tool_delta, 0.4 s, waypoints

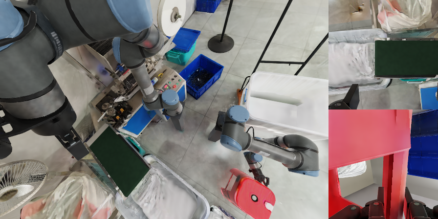R 634 1383 -249, 23 0 -97, 97 -13 22, 22. L -318 298 37, -37 87 -32, -75 -7 66, 87. Camera 1658, -18 91 38, 98 19 0

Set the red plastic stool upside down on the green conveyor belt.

R399538498503500476478 L500500500
